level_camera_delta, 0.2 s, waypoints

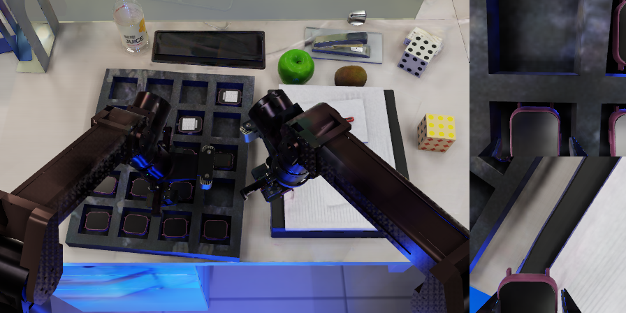R 76 786 341, -9 98 16, 87 0 49, 38. L -113 870 368, 31 95 0, -9 3 -100, 43. Camera 914, 0 90 45, 100 1 0

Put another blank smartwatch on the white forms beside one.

R500500500500500500489 L500510500498500500499
